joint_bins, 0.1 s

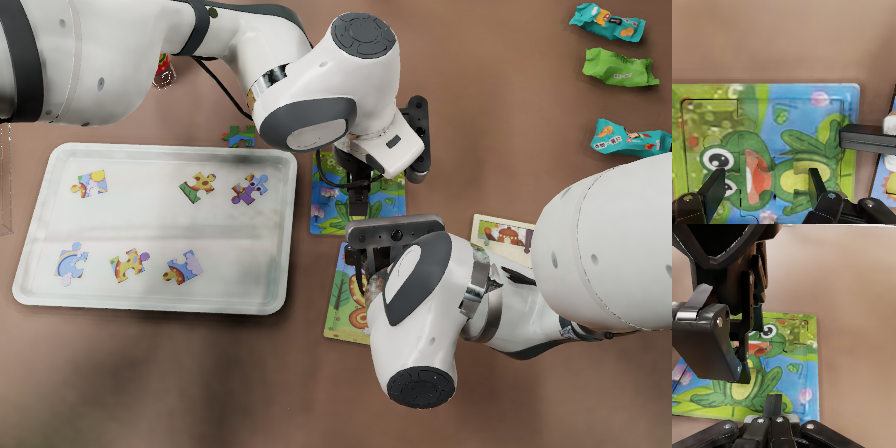R joints 63 33 -3 -124 -104 139 149, 393 -56 19, 78 9 -62, 11 -99 0, 0. L joints -26 54 -31 -84 32 129 22, 462 -17 14, -1 0 -100, -100 -3 1, 68. Camera 8 -14 861, 42 3 -91, 4 -100 -1

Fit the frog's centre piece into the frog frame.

128 128 128 128 128 128 128 0 128 128 128 128 128 128 128 82
